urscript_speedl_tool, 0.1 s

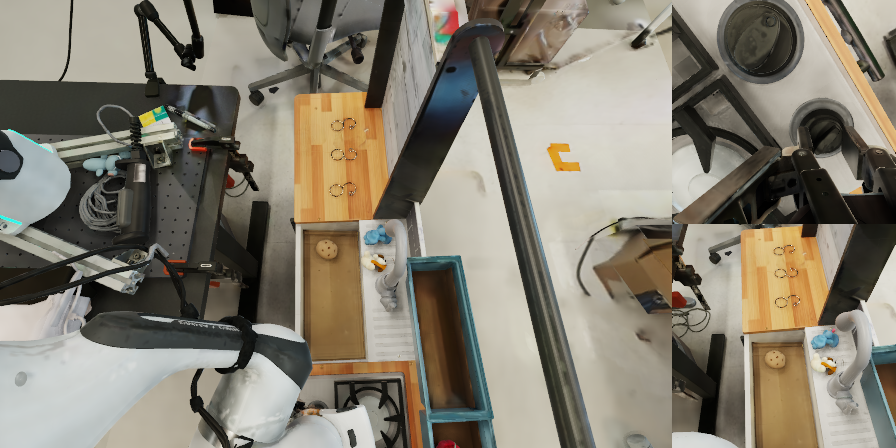R -37 701 -149, -1 100 -1, -85 0 52, 29. Camera 849, 0 94 33, 100 0 0

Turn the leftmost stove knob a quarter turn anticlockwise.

speedl(in_tool([0.010, -0.001, -0.011, 0.01, -0.08, -0.25]), a=5)
rq_move(98)
